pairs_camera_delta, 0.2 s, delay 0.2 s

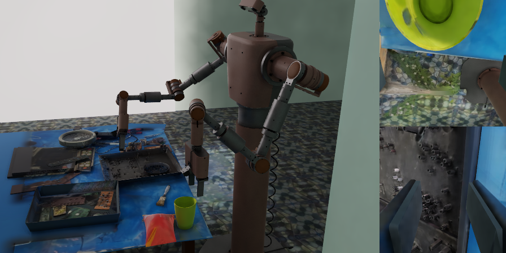R -345 106 2107, 2 94 -35, -27 34 90, 30. L 23 225 1532, -2 93 37, -35 -35 87, 78. Camera 888, 0 -94 -34

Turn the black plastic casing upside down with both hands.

R: position x=-9 y=+2 z=+13 rotation rx=-0.6 ry=+1.8 rz=-0.5 grip=-2 | L: position x=-1 y=+0 z=+2 rotation rx=+0.0 ry=+0.1 rz=+0.0
